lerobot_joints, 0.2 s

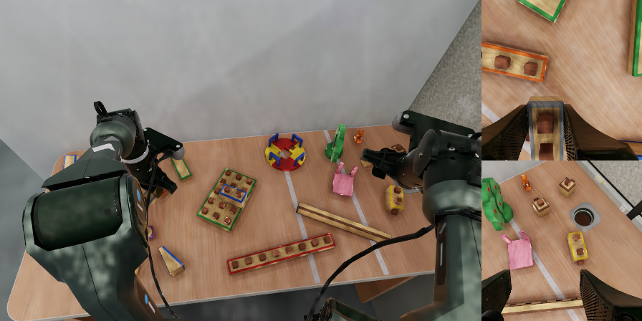R joints -32 66 -51 -4 49 4, 242 -309 200, 44 -29 -85, -55 -84 0, 60. L joints 8 105 -70 -1 61 46, 335 208 77, 0 -2 -100, -60 -80 1, 30. Camera -31 33 657, 59 -6 -80, -10 -100 0
{"right_j1.pos": -32.1, "right_j2.pos": 66.4, "right_j3.pos": -51.5, "right_j4.pos": -3.7, "right_j5.pos": 49.0, "right_j6.pos": 3.7, "right_grip.pos": 60, "left_j1.pos": 8.0, "left_j2.pos": 105.1, "left_j3.pos": -70.3, "left_j4.pos": -0.7, "left_j5.pos": 60.6, "left_j6.pos": 46.5, "left_grip.pos": 30}

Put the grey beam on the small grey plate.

{"right_j1.pos": -32.1, "right_j2.pos": 66.4, "right_j3.pos": -51.5, "right_j4.pos": -3.7, "right_j5.pos": 49.0, "right_j6.pos": 3.7, "right_grip.pos": 60, "left_j1.pos": 15.0, "left_j2.pos": 105.8, "left_j3.pos": -68.2, "left_j4.pos": 0.4, "left_j5.pos": 57.9, "left_j6.pos": 58.9, "left_grip.pos": 0}
